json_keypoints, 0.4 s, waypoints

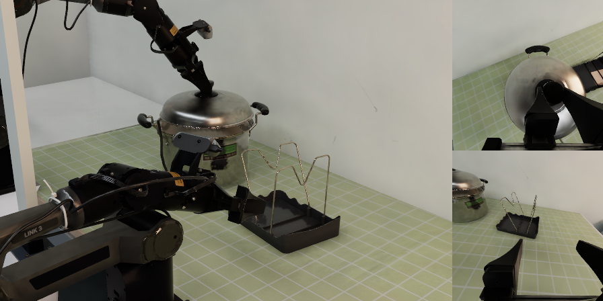R 170 -291 148, 92 5 -39, 9 -99 10, 100. L 404 106 217, 52 -24 -82, -43 -91 0, 36. Camera -413 -1005 584, 58 73 -36, 78 -62 0
{"right": {"points": [59.4, -296.7, 194.7, 164.0, -231.6, 141.4, 175.2, -350.8, 153.8]}, "left": {"points": [341.5, 135.0, 315.1, 391.7, 80.3, 216.8, 415.6, 131.2, 216.7]}}

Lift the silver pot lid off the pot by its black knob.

{"left": {"points": [339.2, 137.4, 350.8, 398.6, 98.1, 253.6, 407.1, 116.2, 253.6]}}
